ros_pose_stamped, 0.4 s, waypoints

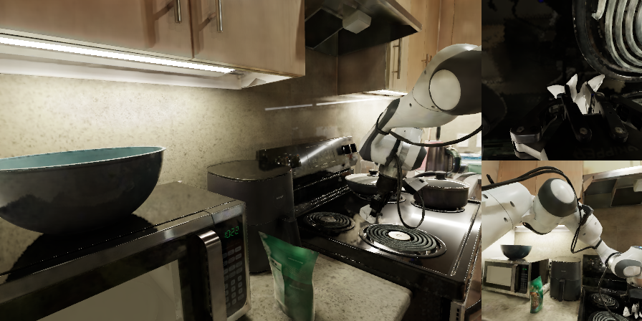R 596 -459 26, 29 1 -96, -7 100 -1, 29. Camera 161 471 395, 81 -57 -15, -58 -81 -5
pose: {position: {x: 0.5964, y: -0.4587, z: 0.0261}, orientation: {x: -0.033, y: 0.989, z: 0.001, w: 0.145}}
gripper: {position: 0.0293}

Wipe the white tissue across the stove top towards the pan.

pose: {position: {x: 0.6048, y: -0.5053, z: 0.0236}, orientation: {x: 0.026, y: 0.987, z: -0.004, w: 0.157}}
gripper: {position: 0.0000}
